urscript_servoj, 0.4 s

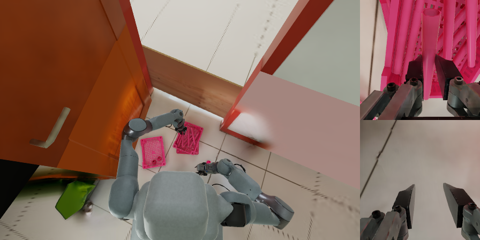R joints -71 37 -10 106 -7 -13 -45, 199 -120 116, -2 54 -84, 100 3 0, 36. L joints -10 -82 91 -53 -158 41 -34, 474 -13 114, -15 -19 -97, -7 -98 20, 15. Camera 72 -5 1491, 36 2 -93, 5 -100 0
servoj([-1.2450, 0.6388, -0.1828, 1.8449, -0.1169, -0.2223, -0.7807]) # right
rq_move(165) # right
servoj([-0.1676, -1.4301, 1.5872, -0.9194, -2.7589, 0.7210, -0.5966]) # left
rq_move(217) # left

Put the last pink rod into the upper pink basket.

servoj([-1.3070, 0.5101, -0.1360, 1.8163, -0.0766, -0.1103, -0.7588]) # right
rq_move(163) # right
servoj([-0.0534, -1.4480, 1.4548, -0.7791, -2.6894, 0.7562, -0.5511]) # left
rq_move(255) # left
